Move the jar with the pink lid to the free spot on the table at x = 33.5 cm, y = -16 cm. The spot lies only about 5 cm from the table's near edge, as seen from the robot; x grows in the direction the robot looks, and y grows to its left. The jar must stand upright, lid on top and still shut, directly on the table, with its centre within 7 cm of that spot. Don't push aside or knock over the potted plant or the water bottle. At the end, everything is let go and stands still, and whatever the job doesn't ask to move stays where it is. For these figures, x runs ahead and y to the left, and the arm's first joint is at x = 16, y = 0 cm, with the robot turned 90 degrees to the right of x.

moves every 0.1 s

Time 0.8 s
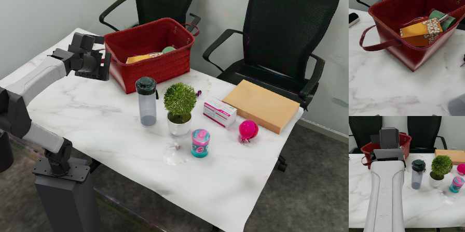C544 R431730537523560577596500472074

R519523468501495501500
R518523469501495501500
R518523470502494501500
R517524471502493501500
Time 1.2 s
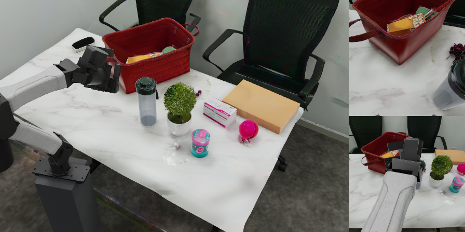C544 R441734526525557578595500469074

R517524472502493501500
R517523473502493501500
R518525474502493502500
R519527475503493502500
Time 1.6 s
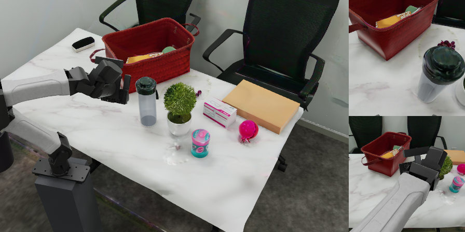C544 R451737516527554580595499469074

R520527476503493503500
R520526477504493502500
R523523478504494501500
R525518478505494499500
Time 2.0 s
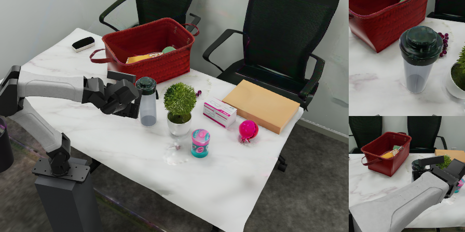C544 R459744508524553581595503470074

R528514479505495498500
R532509479506495496500
R533509479506496496500
R534510479505497496500
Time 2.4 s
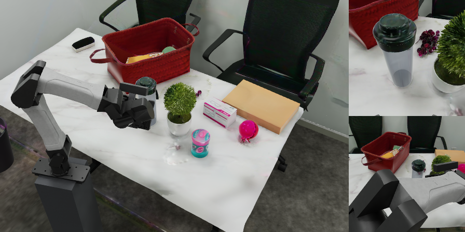C544 R470748500523550584596504472074

R534511479505497497500
R534511479505497497500
R535512479505498497500
R534513479505498497500
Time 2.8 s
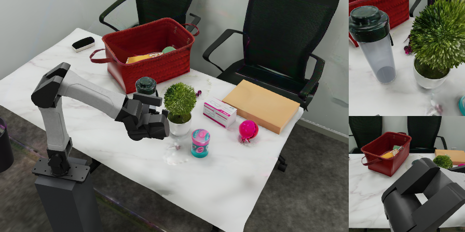C544 R482752493523546586596503473074

R534513479505499497500
R535514478505499497500
R535514478505499498500
R535515478505499498500
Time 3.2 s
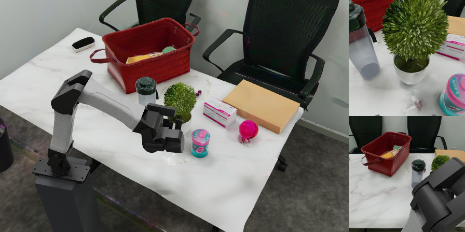C544 R494755487523543588596502474074

R535516478505499498500
R535516478505500498500
R533516479505500498500
R528515482505500499500
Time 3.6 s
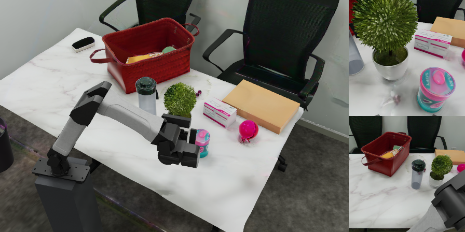C544 R506758481523539589597501474074

R523514484504500500500
R514512489504500500500
R511511491503501500500
R510511491503501501500
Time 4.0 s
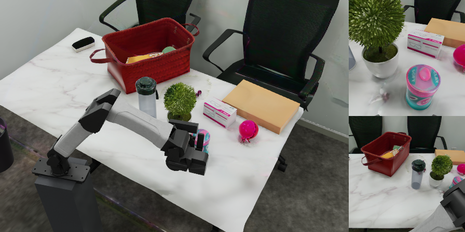C544 R512759478524537590597499475074

R510512491503501502500
R508514491504501503500
R506514491503501503500
R506514491503501502500
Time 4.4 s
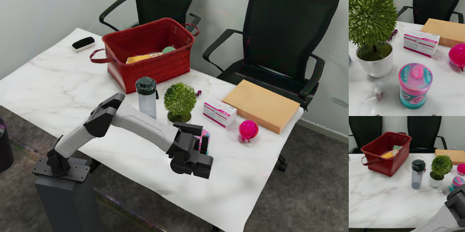C544 R515760476524536590597499475074

R506513492503501502500
R506513492503501502500
R503513493503501503500
R501512494503501503500
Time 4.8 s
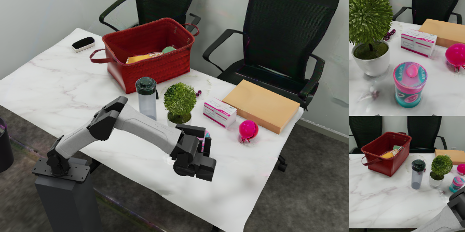C544 R517761475524535590597499475074

R499511495503501503500
R499511496503502503500
R498512496503502503500
R497512496503502505500
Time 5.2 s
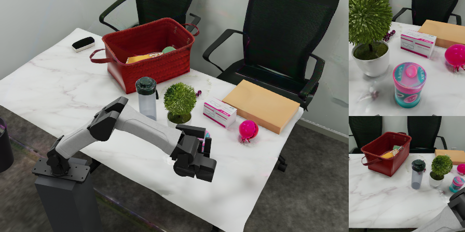C544 R518760475524535591597499475074

R497513497502501504500
R497511499501501504500
R498506500
R497501501
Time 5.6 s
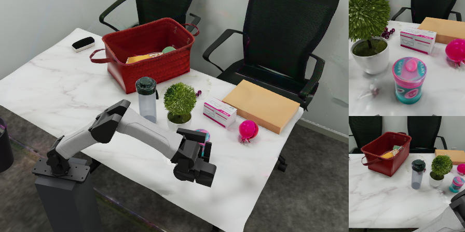C544 R517763474524534591597502474074

hold
hold
hold
hold
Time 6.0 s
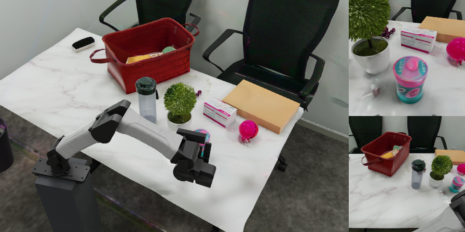C544 R516764474524534591596503474074

R500498500
R500498500
R500497500
R500497500
R500497500
R505499511
R510500522
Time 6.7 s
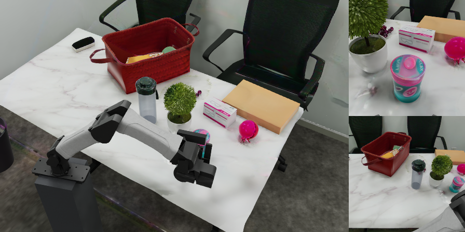C544 R519766474526534590596500473074

R508501534
R505499545501499504500
R500495536502499505500
R498497529502500506500
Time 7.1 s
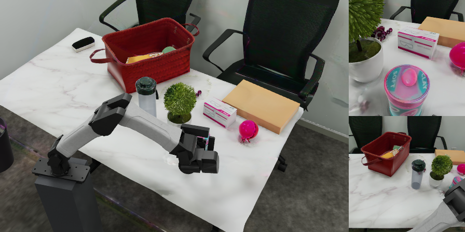C544 R522769486524534591597500474074

R501500524501501504500
R502500523500501503500
R500499523500500504500
R500496522500500503500
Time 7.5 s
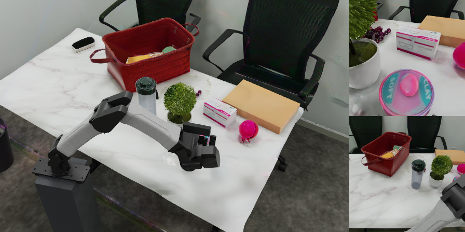C544 R523772491525533591596501473074

R502495517
R502494513
R502493512
R501493512
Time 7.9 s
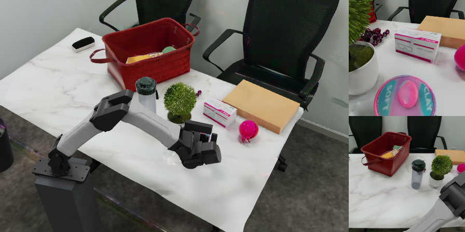C544 R524773494525533591596503472074

R502494512
R503493512
R505492511
R504492509
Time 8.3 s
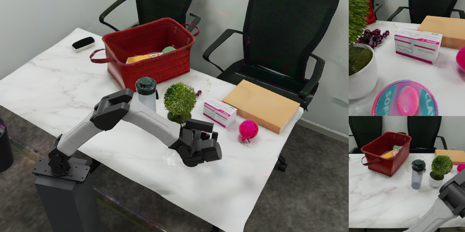C544 R524773496525533591596504472074

R503493507
R504493505
R504493505
R503493505
R503493505
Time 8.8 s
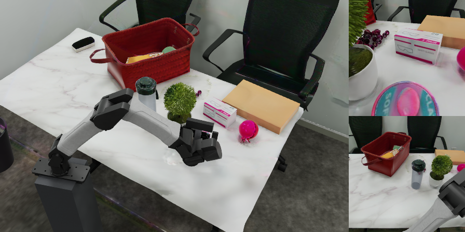C544 R524773496525534591596505472074

R503492504
R504492503
R504492501
R504492500
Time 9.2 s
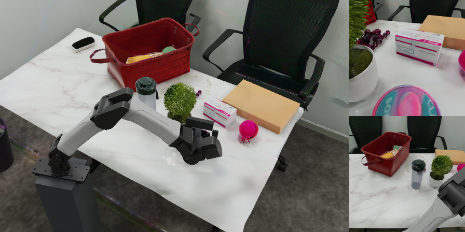C544 R524772497524534591596504473074

R503493499
R502495500
hold
hold
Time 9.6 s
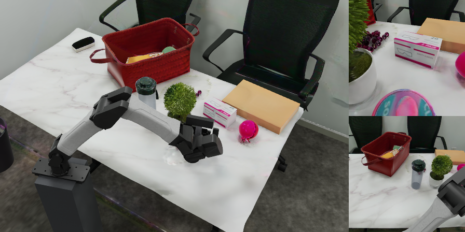C544 R525771497525534591596502473074

hold
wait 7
R499501500500499501460
R499502500500499501460
R501501500500499499466
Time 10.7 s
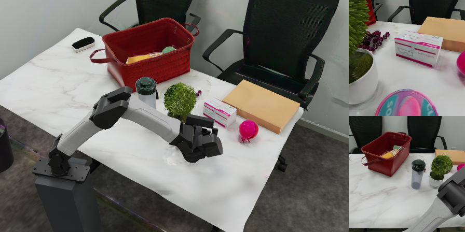C544 R525770497525535590596504472064

R502502500500499499467
R501502500500499499467
R500493497
R498487494
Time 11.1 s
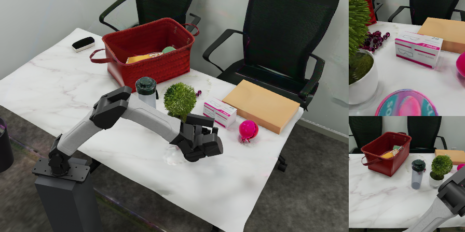C544 R524769497524535591596504473064

R497469484
R497453475
R502460476501501494490
R508473481501501490490
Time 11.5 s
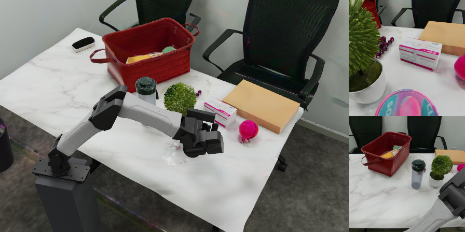C544 R523760493522536590596507474064

R503486490501501494490
R501489497502500496490
R500489498502500497490
R500489498502500498490
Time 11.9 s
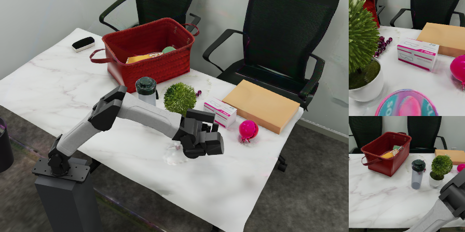C544 R523760492523536591596505474064

R500490497
R500491497
R501491497
R501493498
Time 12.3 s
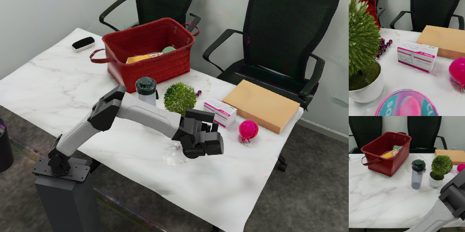C544 R524758491523534591596503474064

R500496499
hold
hold
R500502500
R500502499
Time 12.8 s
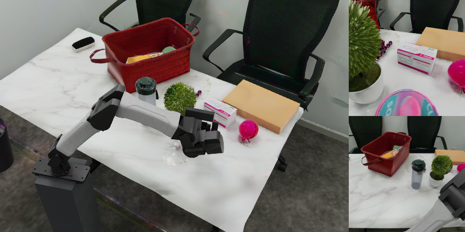C544 R524757491524534591596503474064

R500502500
R500502499
R501502499
R501502500
R500502500
R500503500
R500503500
R494503498500503500490
R488503496500506500490
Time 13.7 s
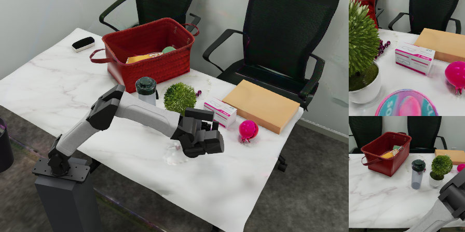C544 R525757491526533591596498473064

R474503496500510504490
R467502495501514507490
R462503495501517509490
R458506495502519511490
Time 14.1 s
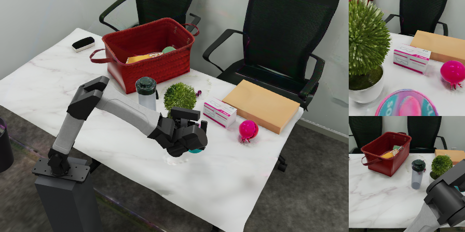C544 R518754489539531587592492462064

R454511496503521513490
R453513496503522513490
R452515498504524514490
R454514500504525513490
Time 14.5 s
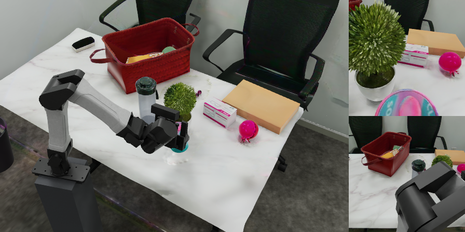C544 R504753488555530578583493444064

R455515503504525512490
R456516506503525511490
R457517510503525511490
R458517512503525510490
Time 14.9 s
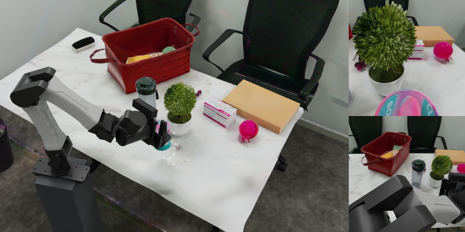C544 R490753490570531565569496428064

R461516510503525508490
R462516508502526507490
R465517507502526507490
R466518505502527507490
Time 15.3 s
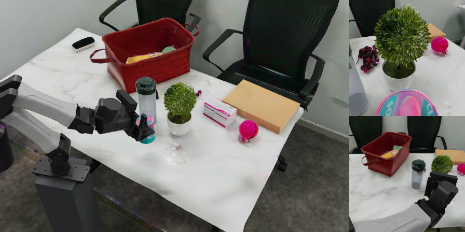C544 R477752497580530552555498417064

R470520501502527507490
R472521498501527507490
R476520495500526506490
R478520493500525505490
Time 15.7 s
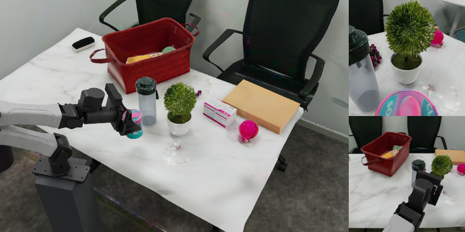C544 R466752503586532540542500409064

R479520492499525504490
R479521492499525504490
R479522491499525503490
R480523490499526502490
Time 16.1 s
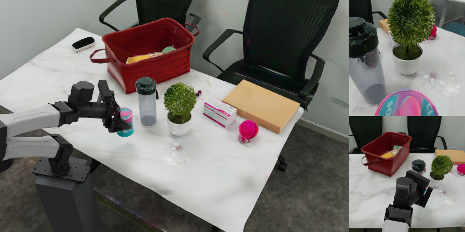C544 R458755506590534529530501405064

R482530489499525501490
R485538488498524500490
R491541485498520499490
R496539484498515498490
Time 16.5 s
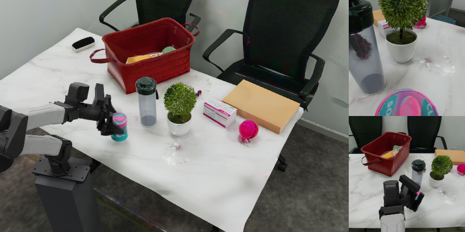C544 R453764507592535515516501401064

R499529484499511498490
R498525486497507499490
R497520488496505500490
R497517489496503500490
